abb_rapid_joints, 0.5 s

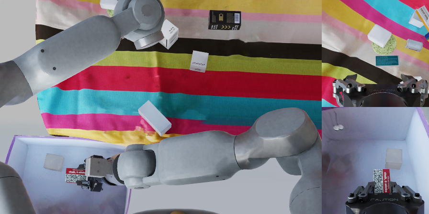R joints -8 90 -86 73 57 -22 5, 256 273 -126, 4 60 -80, 100 -6 0, 31. L joints -18 -62 64 -81 -147 6 -75, 589 126 85, 30 13 -95, 40 -92 0, 100. Camera 100 48 1222, 25 0 -97, 0 -100 0
T_ROB_R: MoveAbsJ [-8.5,89.5,-85.8,73.3,57.4,-21.6,5.0], vmax, fine, tool0;
T_ROB_R: g_MoveTo 31.5;
T_ROB_L: MoveAbsJ [-17.8,-61.8,64.4,-81.5,-147.5,6.0,-74.7], vmax, fine, tool0;
T_ROB_L: g_MoveTo 100.2;

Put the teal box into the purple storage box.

T_ROB_R: MoveAbsJ [-10.9,89.2,-83.3,72.0,53.3,-22.5,3.1], vmax, fine, tool0;
T_ROB_R: g_MoveTo 56.2;
T_ROB_L: MoveAbsJ [-18.3,-65.7,63.5,-75.1,-148.8,7.7,-74.7], vmax, fine, tool0;
T_ROB_L: g_MoveTo 100.4;
